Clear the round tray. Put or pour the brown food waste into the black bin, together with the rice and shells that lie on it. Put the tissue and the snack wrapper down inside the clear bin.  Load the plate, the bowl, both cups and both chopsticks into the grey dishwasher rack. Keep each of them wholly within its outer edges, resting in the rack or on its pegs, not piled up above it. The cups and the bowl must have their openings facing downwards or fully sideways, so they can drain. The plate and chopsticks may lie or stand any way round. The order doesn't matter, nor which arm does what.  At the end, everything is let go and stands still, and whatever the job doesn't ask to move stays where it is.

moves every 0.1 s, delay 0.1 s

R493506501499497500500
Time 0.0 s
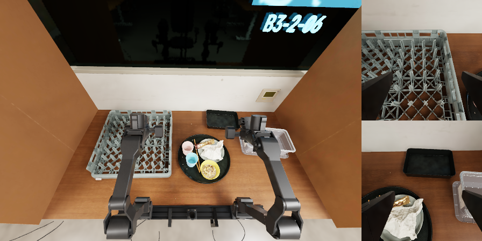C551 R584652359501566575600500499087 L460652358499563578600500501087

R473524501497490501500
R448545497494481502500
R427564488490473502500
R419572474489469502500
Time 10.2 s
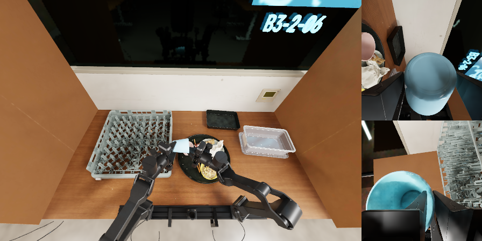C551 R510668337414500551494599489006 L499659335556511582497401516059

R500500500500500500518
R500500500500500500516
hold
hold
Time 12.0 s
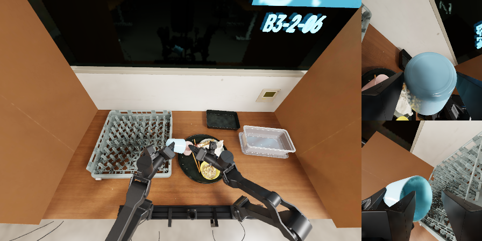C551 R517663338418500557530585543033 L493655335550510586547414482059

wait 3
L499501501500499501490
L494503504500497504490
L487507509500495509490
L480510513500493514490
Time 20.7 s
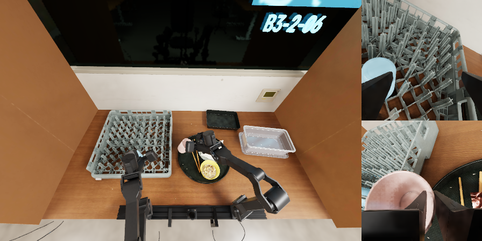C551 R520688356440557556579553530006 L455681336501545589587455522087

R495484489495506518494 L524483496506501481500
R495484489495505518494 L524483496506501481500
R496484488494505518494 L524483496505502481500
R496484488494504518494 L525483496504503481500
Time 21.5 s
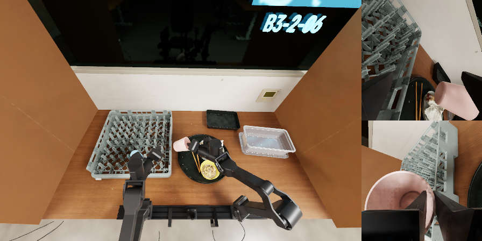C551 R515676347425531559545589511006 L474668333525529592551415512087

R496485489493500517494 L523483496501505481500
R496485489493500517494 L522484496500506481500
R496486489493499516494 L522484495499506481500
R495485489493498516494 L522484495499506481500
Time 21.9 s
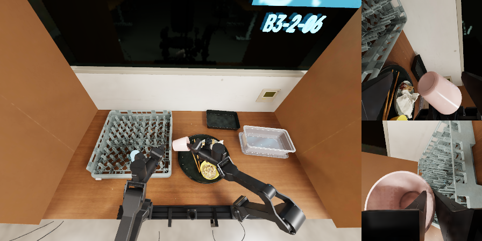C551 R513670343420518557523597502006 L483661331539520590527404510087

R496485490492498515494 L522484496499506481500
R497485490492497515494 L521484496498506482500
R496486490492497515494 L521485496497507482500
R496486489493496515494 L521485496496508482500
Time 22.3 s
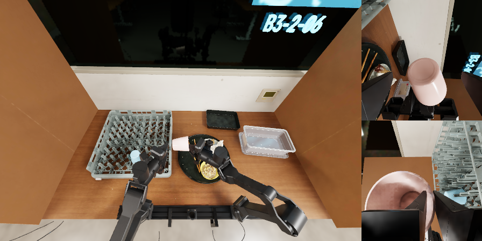C551 R511665339415505553501600493006 L491654329550511586503401511087

R498492493496498509494 L512491498498504489500
R500498498498499503494 L505496499499502496500
hold
hold
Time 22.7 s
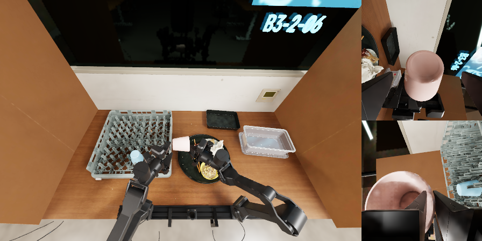C551 R510663337414500551493599489006 L493651328554507584493401513087

hold
hold
L503501503500501501500
L506502505500503502500
L507501507500504503500
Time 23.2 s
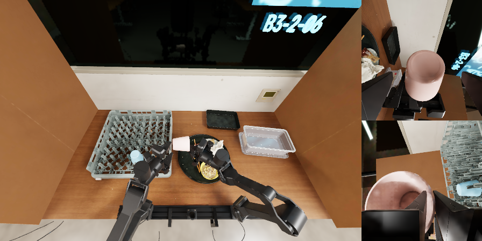C551 R510662337414500551493599489006 L495652329555508583494401514087

L507501507501504503500
L507501507
L506501508
L505500507
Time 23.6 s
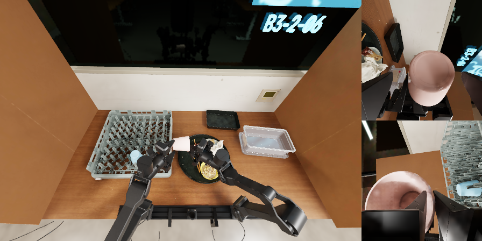C551 R510662337414500551493599489006 L498654332559511580498401515087

L504500507
L504500506
L503499505
L502500502500500500461
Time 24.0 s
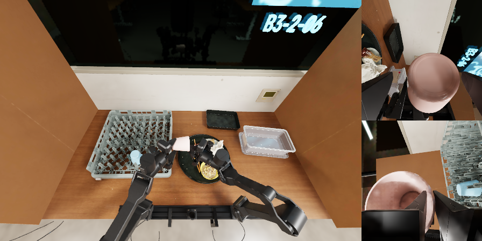C551 R510662337414500551493599489006 L500654335558511581498401515087

L501500501500500500461
L500499500500500500477
L500500500499500500489
L500499500500500500489
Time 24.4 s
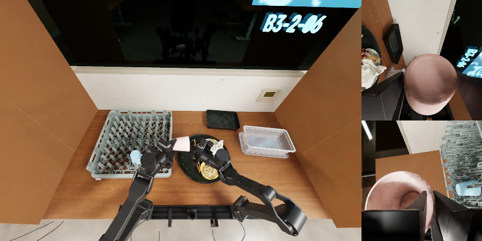C551 R510663337414500551493599488006 L500654335558511581498401515059

L500501500500501500489
R500500500500501500518
R500501500500500500518
R500500500500500500516
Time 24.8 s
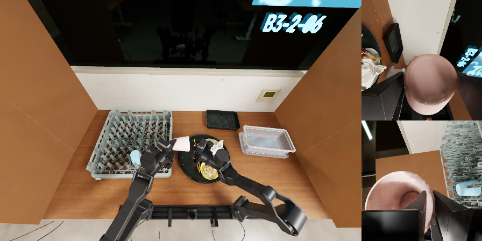C551 R510662337414500551493599489026 L500654335559511580498401515059

hold
hold
hold
hold
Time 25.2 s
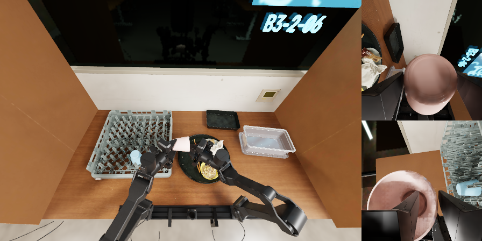C551 R510662337414500551493599489024 L500654335559511580499401515059

R504497501500501500500 L495496499500498500490
R509493502500503500500 L491493499500496500490
R515489502500504500500 L485487498500494500490
R518486503500505500500 L481485498500494500490
R512491502500503500527 L488490498508497513490
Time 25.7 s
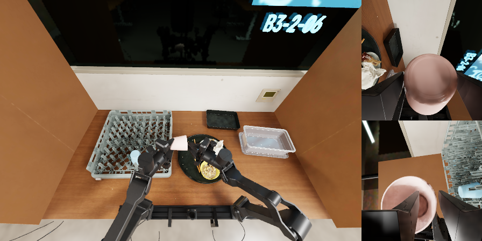C551 R516658338417500556492599489024 L494650335553512584498401516059

R504498500500501500527 L497495499517502526490
R499500499500499500515 L500498500521504533490
L499499500520503532490
L500499499520504532490
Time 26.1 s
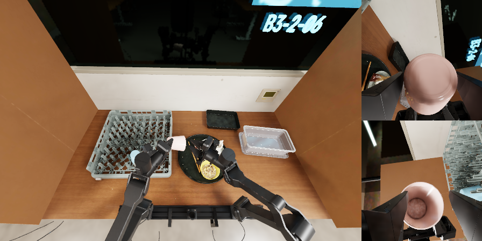C551 R517657338417499556492599490052 L494650334552511585535407490059

L500500500520504533490
L500499500512502520490
L501499500504501506490
hold
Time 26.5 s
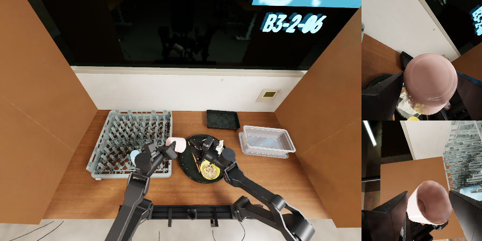C551 R517657338417499556492599490052 L494650334553511584559424473059

hold
hold
hold
L497501502500498502490
L488503509500495505490
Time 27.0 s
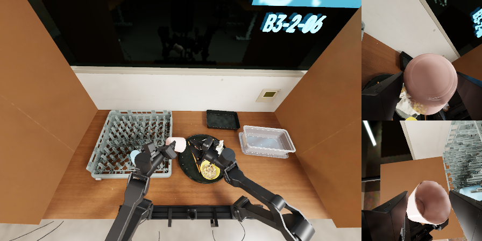C551 R517657338417500556492599490052 L493650335552511584559424473059

L476508518499491511490
L463512525498487516490
L451516527496484520490
L439520527494482522490
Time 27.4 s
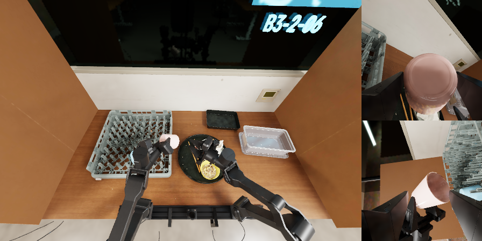C551 R517658338417500556492599490052 L480655344535522591577437486059

L428523524491482524490
L421525517489482524490
L417526509486483523490
L416526500484485521490
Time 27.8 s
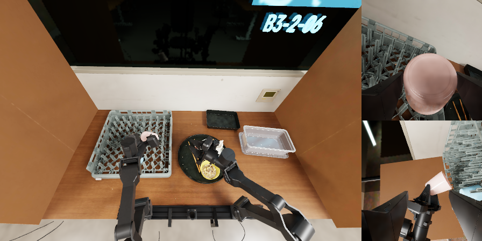C551 R517658338417500556492599490052 L450666352502542591593466514059

L418526491483487518490
L425525484483489515490
L436523480485491512490
L448519478487493509490
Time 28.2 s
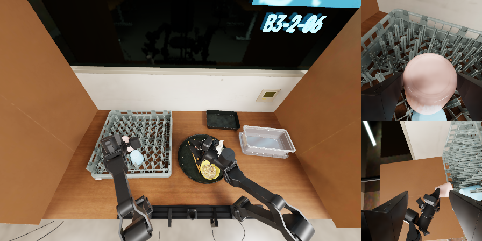C551 R517658338417500556492599490052 L419676347477559577594493534059

L462514481490495506490
L477507489494497503490
L491503496
L498500499
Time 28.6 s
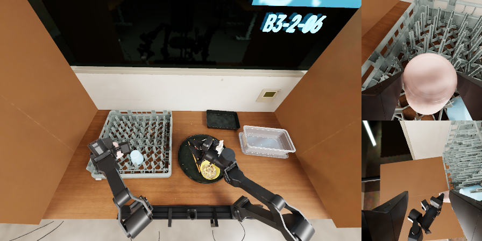C551 R517658338417500556492599490052 L409680342470565570592501538059

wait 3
R500501501
R499502504498501499500
R498504508496502497500
R497506513494503496500
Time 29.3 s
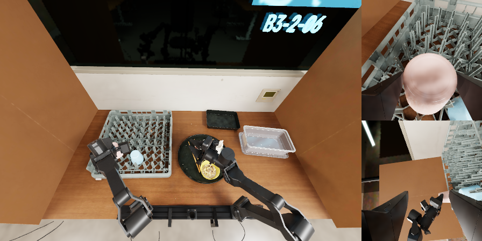C551 R516659339418503557494599487052 L409680342470565570592501538059

R496510517493504494500
R495512520491505493500
R495515523490506492500
R495517524489506490500
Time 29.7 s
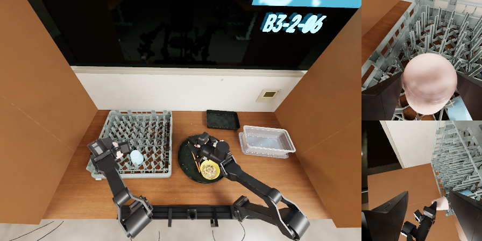C551 R515664347422517561502597475052 L409680342470565570592501538059

R497520525487506489500
R498522524486507488500
R500524524486507487500
R501526523486507486500
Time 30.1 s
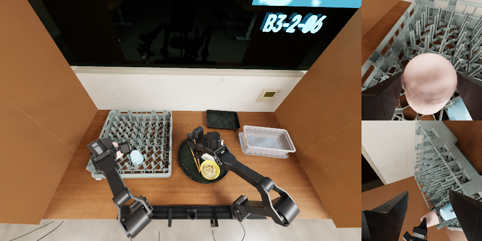C551 R514673356433542562514588455052 L409680342470565570592501538059

R503527521486507485500
R506528518485507484500
R508528516485507483500
R510527513485507483500
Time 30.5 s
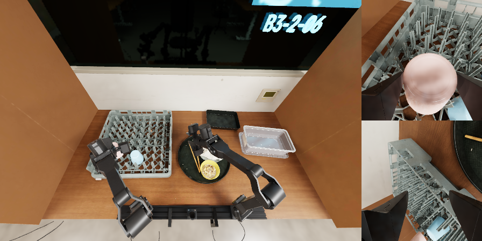C551 R516682362448564556524574438052 L409680342470565570592501538059

R512526510486507483500
R514525507486506483500
R515523505486505483500
R517520503487504483500
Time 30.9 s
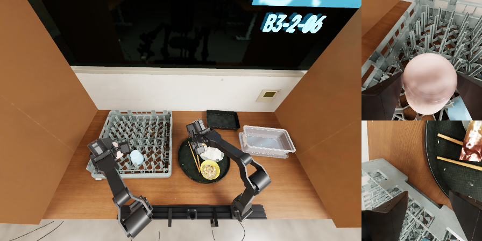C551 R522694366472587542534549420052 L409680342470565570592501538059

R517517501488503483500
R517515500488503484500
R516513498489503485500
R515510497490502486500
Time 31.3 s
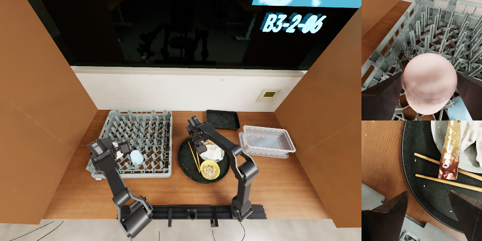C551 R529700365494596526539526412052 L409680342470565570592501538059

R515508497491501488500
R513506497492501489500
R511504497494501491500
R509503498495501493500
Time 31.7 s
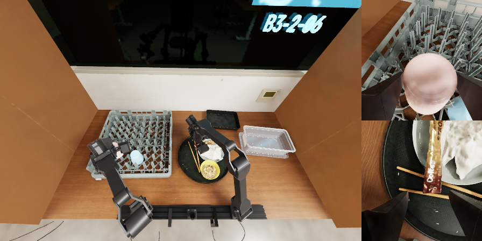C551 R534702363509599514541509409052 L409680342470565570592501538059

R506502499496500495500
R503501499498500497500
hold
hold
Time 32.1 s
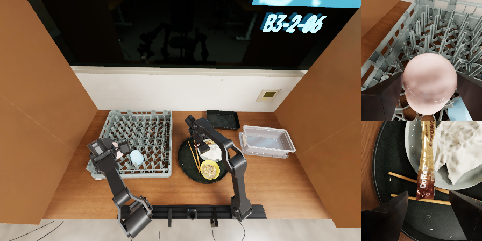C551 R536703363513599510541504409052 L409680342470565570592501538059

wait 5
R500503500 L500505500
R500506500 L500509500
R501507501 L500512500
R501507501 L500513501
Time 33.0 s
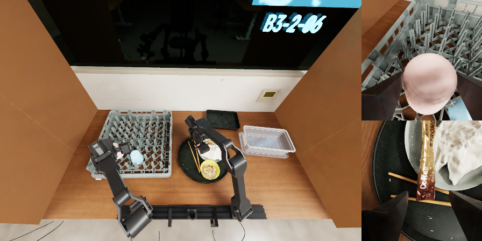C551 R536705363513599510541504409052 L409683342470564570592501538059

R501507501 L500513501
R501507501500501500500 L500513500
R500506501 L500513499
R500506501 L500513500
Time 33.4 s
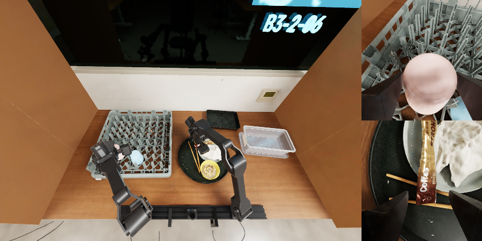C551 R536707363513599510540504409052 L409688342470564570592501538059

R500507501 L500513500
R501507501 L500513500
R501507500 L500513500
R500507500 L500512500
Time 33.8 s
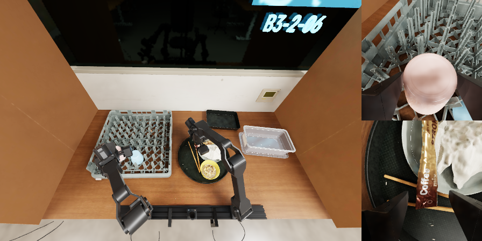C551 R536710363513599510540504409052 L409692342470564570592501538059

R500507501 L500512500
R500507501 L500513500
R501507500 L500513500
R501507500 L500513500
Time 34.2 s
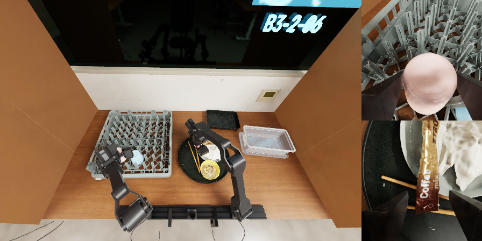C551 R536713364513599510540504409052 L409697342470564570592501538059

R500506501 L500513500
R500504501 L500513500
R500504500 L500510500
R501504500 L500508499
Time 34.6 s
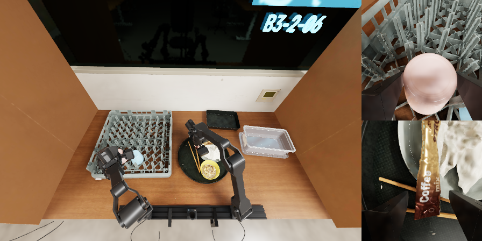C551 R536715364513599510540504408052 L409702342470564570593502538059

R500502500500501500460 L500504500500500500514
R500500500500501500460 L500502500500500500510
R500500500501500500475 L500500500500500500507
R500500501501500500488
